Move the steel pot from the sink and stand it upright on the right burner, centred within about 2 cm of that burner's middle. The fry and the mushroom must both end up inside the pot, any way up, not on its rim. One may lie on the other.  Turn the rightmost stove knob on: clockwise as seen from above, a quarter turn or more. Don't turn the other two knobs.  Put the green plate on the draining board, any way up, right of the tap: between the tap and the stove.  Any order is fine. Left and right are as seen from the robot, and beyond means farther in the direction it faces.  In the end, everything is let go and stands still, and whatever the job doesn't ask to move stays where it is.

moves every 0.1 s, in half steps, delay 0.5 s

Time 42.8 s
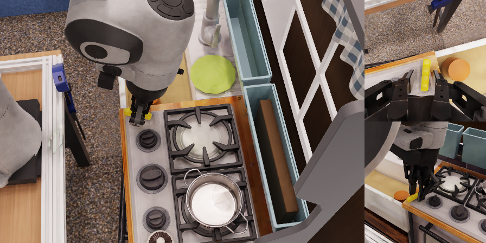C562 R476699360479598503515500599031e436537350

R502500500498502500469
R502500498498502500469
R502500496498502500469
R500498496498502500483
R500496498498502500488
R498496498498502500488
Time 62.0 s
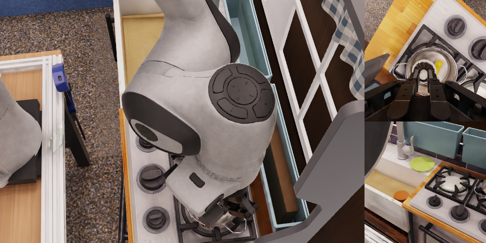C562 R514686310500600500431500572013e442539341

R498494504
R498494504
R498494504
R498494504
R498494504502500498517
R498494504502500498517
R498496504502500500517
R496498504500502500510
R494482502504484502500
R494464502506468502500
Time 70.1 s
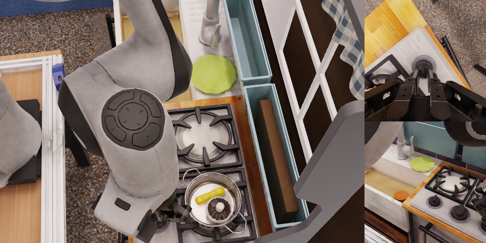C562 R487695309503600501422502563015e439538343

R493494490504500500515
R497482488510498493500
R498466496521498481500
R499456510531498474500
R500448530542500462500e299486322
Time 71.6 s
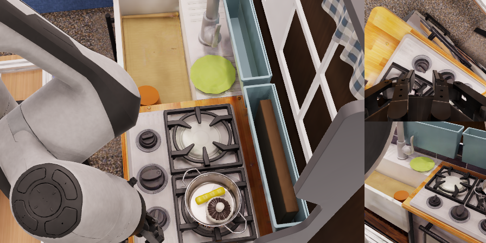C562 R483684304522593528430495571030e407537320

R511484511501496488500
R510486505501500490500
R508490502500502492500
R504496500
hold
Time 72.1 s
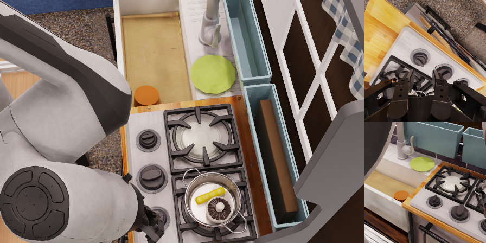C562 R484684307524592530428496569030e401539318

R498504498
R498506496
R498506496
R498506496
R498506496
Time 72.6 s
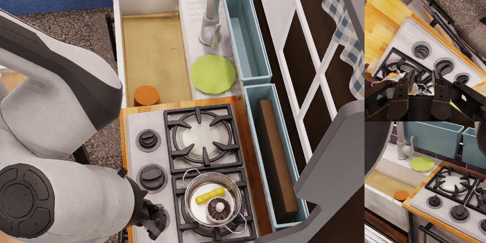C562 R485681308529590531427500569030e397540316

R498506496
R498506496
R498506496
R498506496
R498504496
R498502496
hold
R502498496
R504498498
R504496498
R504498498
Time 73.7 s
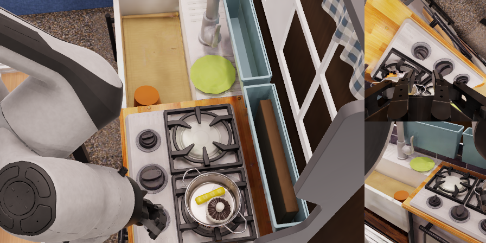C562 R485682308528591530427500568030e397540317

hold
hold
hold
hold
hold
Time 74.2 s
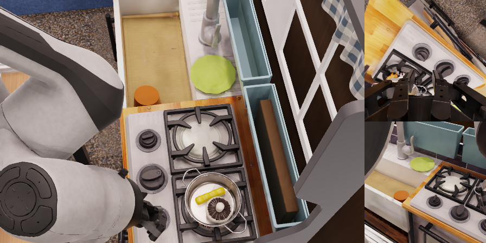C562 R485682307528591530427500569030e398539317

done
